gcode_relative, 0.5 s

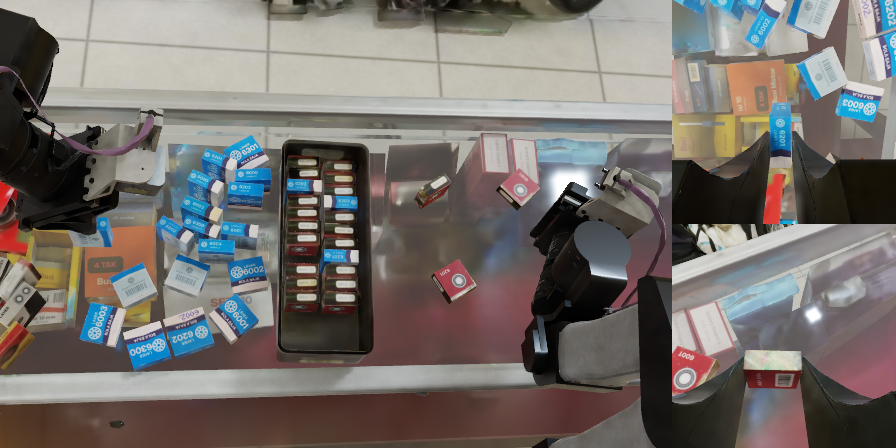R 339 -413 41, 84 -48 -25, -49 -87 -1, 40. L 301 155 95, -6 -54 -84, -100 1 7, 15. Camera -4 12 853, 36 -14 -92, -5 -99 13

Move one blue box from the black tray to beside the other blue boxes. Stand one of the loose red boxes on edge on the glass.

T1 G91 G1 X1.1 Y-0.5 Z3.5 A-0.1 B-0.5 C-0.4 S0.0
T2 G91 G1 X6.8 Y-1.0 Z-15.4 A0.1 B-1.9 C0.3 S0.0
